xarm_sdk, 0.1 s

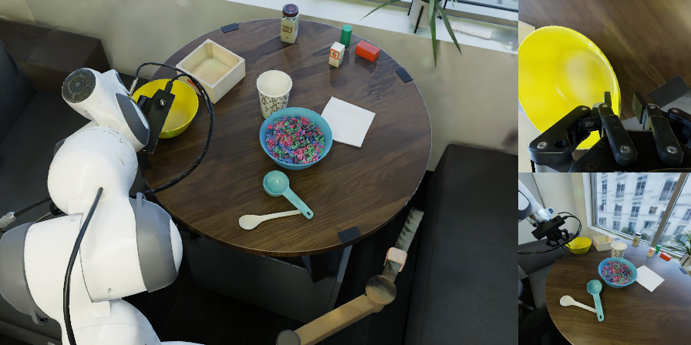R 513 291 61, 42 -1 -91, -91 1 -42, 32. Camera -111 -260 1074, 51 21 -83, 38 -92 0
arm.set_servo_cartesian([513.1, 290.6, 61.1, -155.0, -0.3, -90.5])
arm.set_gripper_position(308)

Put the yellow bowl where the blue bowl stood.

arm.set_servo_cartesian([518.3, 291.6, 60.7, -154.8, 0.0, -89.9])
